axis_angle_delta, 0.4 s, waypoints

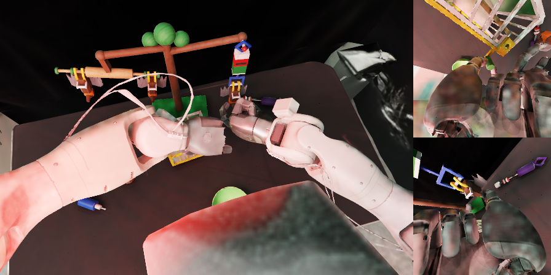R 504 -143 177, 94 -11 -32, -13 -99 -4, 42, tips -47 -71 200, -43 -120 199, -23 -78 100, -3 -80 92, 15 -86 82. L 398 -43 166, 24 -20 -95, -9 -98 18, 17, tips -40 87 192, -40 112 193, -19 78 98, 0 79 93, 19 85 82. Camera 190 34 806, 35 -10 -93, -27 -96 0

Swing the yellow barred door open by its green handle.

right position: 0.1 0.0 -0.1; rotation: 0.80 0.45 0.40 0.2; gripper: 4.4; thumb: 0.0 0.0 0.0; index: 0.0 0.0 0.0
left position: -2.0 0.7 0.0; rotation: -0.45 -0.47 0.76 0.5; gripper: 0.0
